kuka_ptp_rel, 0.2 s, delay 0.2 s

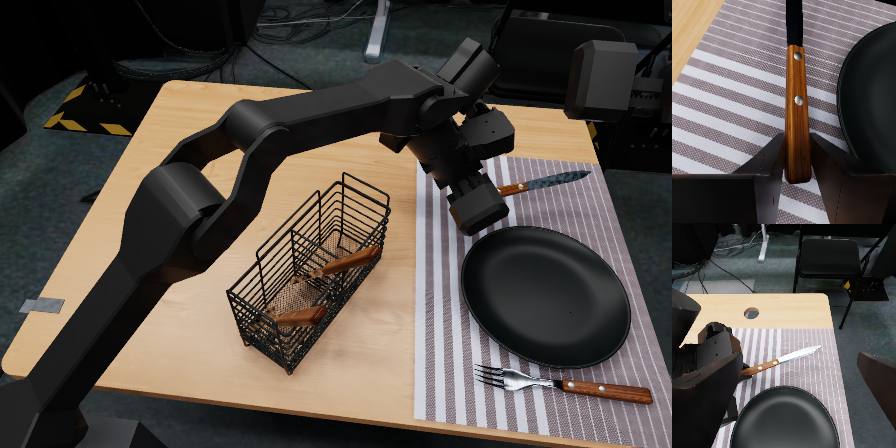R joints 0 69 74 -45 -1 0, 350 -277 272, 76 2 -65, 1 -100 -2, 86. L joints -43 144 129 -42 16 22, 410 -175 52, 18 -56 -81, -94 -33 2, 14. Camera -62 -27 550, 62 7 -78, 11 -99 0

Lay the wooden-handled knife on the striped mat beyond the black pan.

L: PTP_REL {A1 -0.07, A2 1.28, A3 1.55, A4 -0.87, A5 -0.17, A6 0.20}
L: GRIP(0.0)
